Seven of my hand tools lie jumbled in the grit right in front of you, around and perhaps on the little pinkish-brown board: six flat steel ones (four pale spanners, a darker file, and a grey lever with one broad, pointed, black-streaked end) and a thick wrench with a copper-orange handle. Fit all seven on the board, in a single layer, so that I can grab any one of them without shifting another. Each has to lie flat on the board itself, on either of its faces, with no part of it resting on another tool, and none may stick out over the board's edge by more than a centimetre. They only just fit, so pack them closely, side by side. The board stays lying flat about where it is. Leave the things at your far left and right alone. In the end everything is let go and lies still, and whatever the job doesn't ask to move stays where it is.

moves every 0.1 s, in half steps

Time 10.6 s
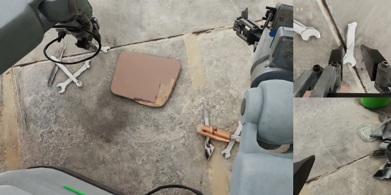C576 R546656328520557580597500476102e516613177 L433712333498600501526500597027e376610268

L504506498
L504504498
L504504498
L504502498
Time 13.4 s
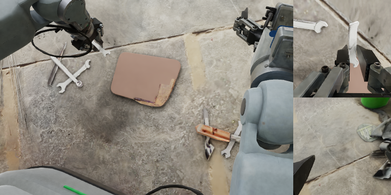C576 R546656328520557580597500476102e516613177 L438701326499600500569500572014e367604274

L523496477502560499490
L526498474500558500490
L524498475500558500490
L525498477502560499490
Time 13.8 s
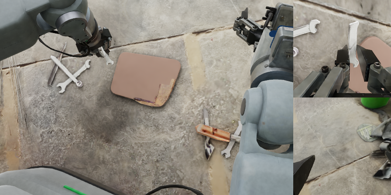C576 R546656328520557580597500476102e516613177 L442701321500600501593500536014e366601279

L522498476502560499490
L523498473500558500490e502480532
L524498475500558500490e504478535
L522508480500552500490
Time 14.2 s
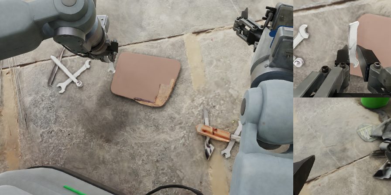C576 R546656328520557580597500476102e516613177 L447701316500600501600500494014e367598284

L518518482500542500490
L511520485500528500490
L509518490500518500490e507486523
L505510496500508500490e505486522
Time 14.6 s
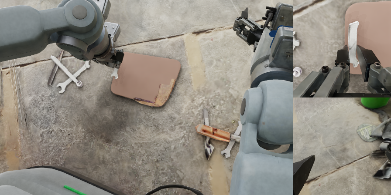C576 R546656328520557580597500476102e516613177 L449704313501600500597499476014e369597287

hold
hold
hold
hold
L502508499500502500490
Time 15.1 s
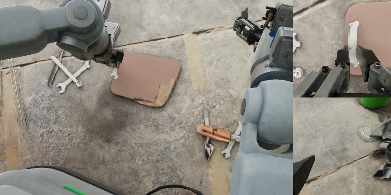C576 R546656328520557580597500476102e516613177 L449705314500600501597500475014e369596289

L502516499
L501516497500504500490
L501516497e505488517
L501512497e505484522
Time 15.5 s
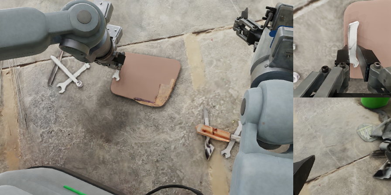C576 R546656328520557580597500476102e516613177 L449708313501600500596499473014e370595290

L497510503
L498512501
L499510498
L503504497
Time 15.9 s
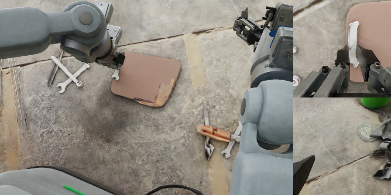C576 R546656328520557580597500476102e516613177 L448709314500600501596500473014e371594291

Le500496506
hold
hold
hold
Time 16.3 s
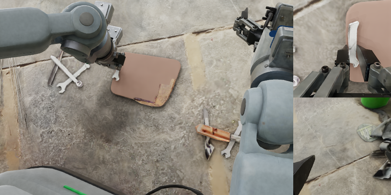C576 R546656328520557580597500476102e516613177 L449710314500600501596500473014e371594292

hold
L500500500500502500514
L500500500500502500507
hold
hold
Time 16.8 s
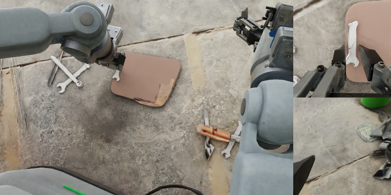C576 R546656328520557580597500476102e516613177 L449709314500600501596500472021e371594292

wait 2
L500494500
L500486500
L500474500
L501464502
L493458503499492498500e476474514
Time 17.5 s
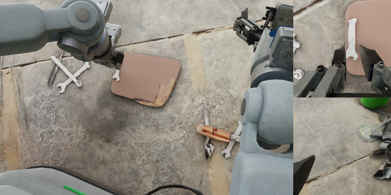C576 R546656328520557580597500476102e516613177 L449704313500600500596500473020e368592292

L482456503499484498500e468472511
L455474506503470501500
L442492500502456499500
L425500497498450501500
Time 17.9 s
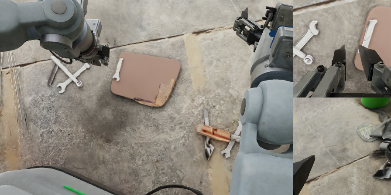C576 R546656328520557580597500476102e516613177 L439700314500600501600500499020e359588291

L421498498498446501500
L425498501500446500500
L424500499500446500500
L426498498500446500500
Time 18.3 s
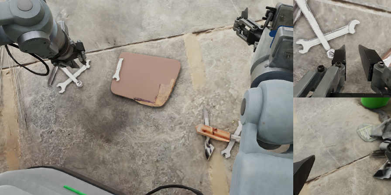C576 R546656328520557580597500476102e516613177 L423700314500600501592500539020e348585284

L424498499500446500500e447488455
L435512499500454500500e461496458
L444526500500460500500
L461526499500472500500
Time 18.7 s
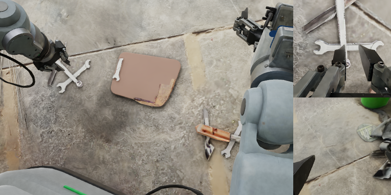C576 R546656328520557580597500476102e516613177 L411703314500600501576500565020e341584277

L470520502500482500500
L487510501500492500500
L492502501
L496500502
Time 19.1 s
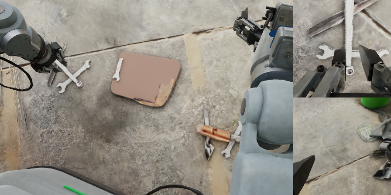C576 R546656328520557580597500476102e516613177 L408705314500600501572499569020e340584276

L496500502
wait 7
L499506498500500500508
L499512498500500500508
L501510497499500498505
L505512496
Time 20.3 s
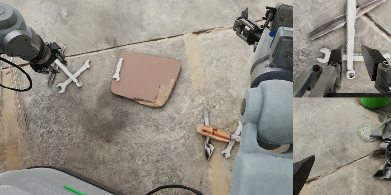C576 R546656328520557580597500476102e516613177 L407706315499600501572500570028e340584276

L505514496
L505512496
L505512496
L505514496
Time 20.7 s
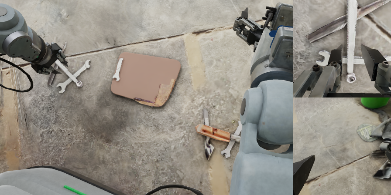C576 R546656328520557580597500476102e516613177 L407708315500600501572499570028e340585275

L507512495
L505514496
L505516496
L504512494
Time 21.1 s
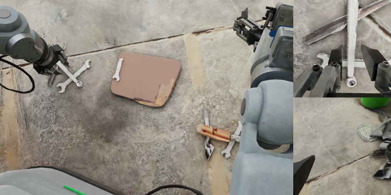C576 R546656328520557580597500476102e516613177 L407711315500600501572499570028e341587275

L505506496
L507502497
L507502497
L507502497
L507502497
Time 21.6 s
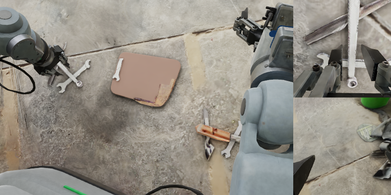C576 R546656328520557580597500476102e516613177 L407712314500600501572500570028e342587275

L504500498
hold
hold
hold
L500500500500500500473
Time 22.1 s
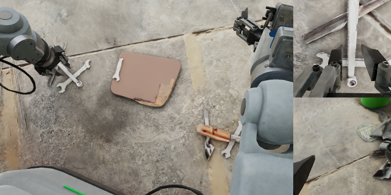C576 R546656328520557580597500476102e516613177 L408712314500600501572499570022e342587275

L500500500500500500473
L500500500500500500484
L500500500500500500490
L500500500500500500490
L500500500500500500490
L500476500
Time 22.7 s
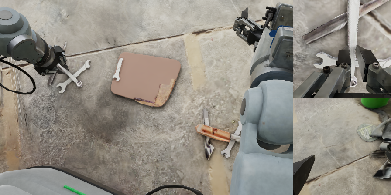C576 R546656328520557580597500476102e516613177 L408711314500600501572500569012e342587275

L500452500
L516444502500506500490
L533450501500514500490
L563468495502530499490
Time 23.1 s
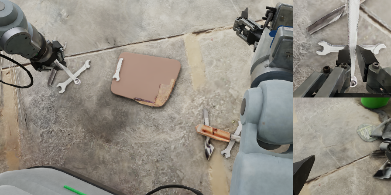C576 R546656328520557580597500476102e516613177 L411702314499600501577500563012e341584278

L582484490500544500490
L603494483499552498490
L604496489500552500490e566538524
L600500486500552500490e573536524
